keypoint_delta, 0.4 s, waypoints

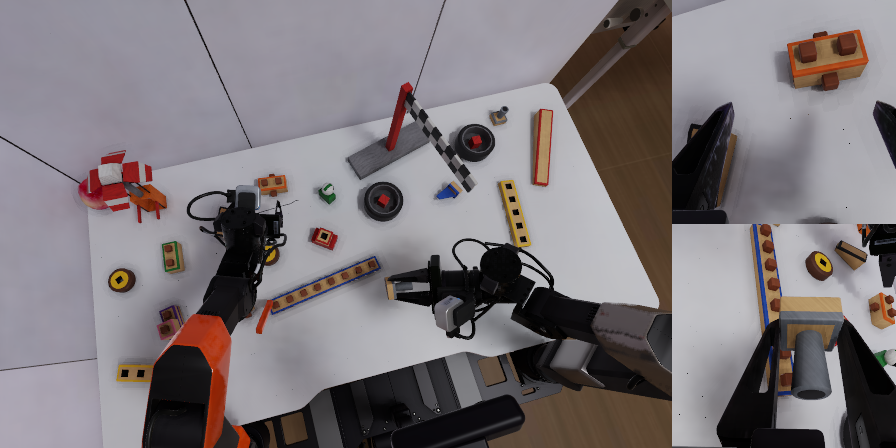R 106 682 75, -95 31 2, -16 -56 81, 31. L -170 740 257, -6 59 80, 100 10 0, 82. Camera 823, 0 96 28, 100 0 0

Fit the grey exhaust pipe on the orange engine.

R500500500495482525505517474 L532541538488471526480491496
